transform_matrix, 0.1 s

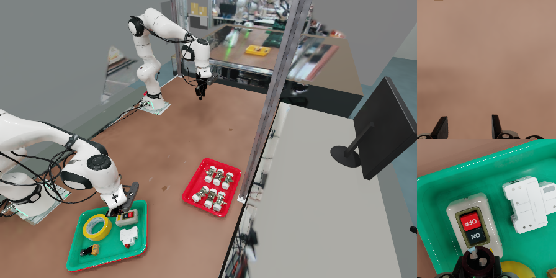R 491 -399 138, -8 -8 -99, 35 -94 4, 29. L 521 412 307, -1 0 -100, -1 -100 0, 46. Camera 1007 -563 968, -29 65 -70, 91 42 2
right matrix: 0.933 0.351 -0.084 0.491 0.345 -0.935 -0.077 -0.399 -0.106 0.043 -0.993 0.138; gripper: 0.029
left matrix: 1.000 -0.013 -0.012 0.521 -0.013 -1.000 -0.004 0.412 -0.012 0.004 -1.000 0.307; gripper: 0.046

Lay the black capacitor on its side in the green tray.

right matrix: 0.884 0.427 -0.191 0.510 0.417 -0.904 -0.091 -0.435 -0.211 0.001 -0.977 0.139; gripper: 0.000
left matrix: 1.000 -0.013 -0.012 0.521 -0.013 -1.000 -0.004 0.413 -0.012 0.004 -1.000 0.307
